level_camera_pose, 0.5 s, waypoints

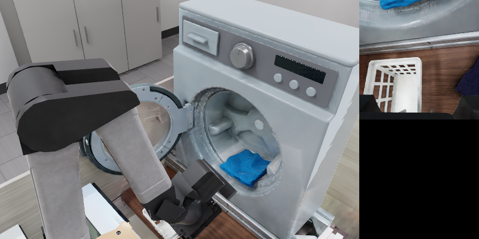R 13 637 443, 29 79 53, 65 25 -72, 38. Camera 688, 0 60 80, 100 0 0
R503659361529579553565525428038

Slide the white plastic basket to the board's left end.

R508657363533577554565523427038
